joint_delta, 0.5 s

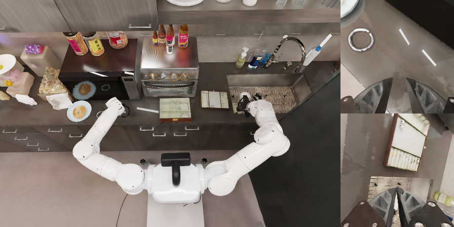R joints 57 -46 -104 -83 37 -24 13, 519 -464 133, 58 12 -81, 79 17 59, 0. L joints 9 -25 -1 -87 -146 20 70, 512 418 63, 33 27 -90, 65 -76 2, 20. Camera -128 20 1253, 47 0 -88, -1 -100 -1

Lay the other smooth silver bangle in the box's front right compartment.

L507462495667464468523501
